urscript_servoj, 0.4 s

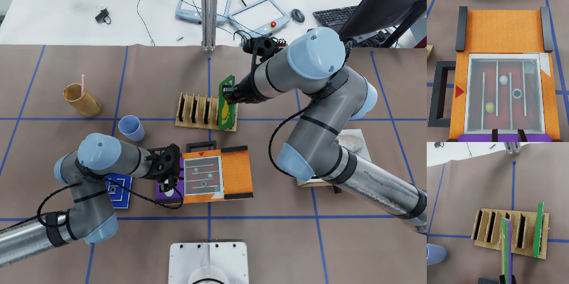R joints 42 -52 107 -80 111 68, 519 -73 285, 27 35 -90, 7 -94 -34, 7. L joints -27 -112 -103 -127 -113 6, 342 94 114, 2 -46 -89, -100 -5 0, 27. Camera 191 -3 820, 35 -2 -94, -2 -100 2
servoj([0.7254, -0.9031, 1.8647, -1.4038, 1.9417, 1.1788]) # right
rq_move(233) # right
servoj([-0.4644, -1.9550, -1.8023, -2.2125, -1.9724, 0.0984]) # left
rq_move(175) # left

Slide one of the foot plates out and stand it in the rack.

servoj([0.7248, -0.8440, 1.7735, -1.4071, 1.9517, 1.1747]) # right
rq_move(255) # right
